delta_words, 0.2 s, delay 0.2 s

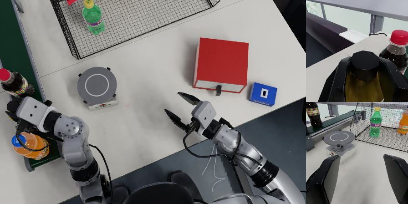R 57 777 229, -78 11 62, 62 1 78, 54. L -339 724 204, -93 11 35, 36 2 93, 30. Camera 941, 0 96 29, 100 0 0

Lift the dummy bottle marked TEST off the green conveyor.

R right 0 open 2 L right 14 up 31 near 6 tipaway 3 cw 13 tipright 1 close 30
